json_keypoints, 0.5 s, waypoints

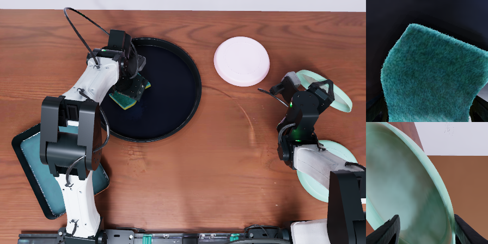R 391 -353 149, 72 -66 -22, 14 -17 98, 47. L 447 186 21, 19 -8 -98, -38 -93 0, 71. Camera 25 41 893, 34 -2 -94, 0 -100 2
{"right": {"points": [304.2, -273.7, 175.8, 386.0, -346.9, 117.0, 395.3, -358.3, 181.9]}, "left": {"points": [423.9, 195.5, 138.7, 429.5, 144.3, 21.2, 463.6, 228.2, 21.2]}}

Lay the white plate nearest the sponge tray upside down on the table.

{"right": {"points": [315.3, -275.0, 157.7, 391.3, -340.0, 83.4, 403.9, -361.8, 145.9]}, "left": {"points": [424.0, 195.1, 171.0, 426.9, 131.5, 53.5, 471.4, 240.8, 54.6]}}
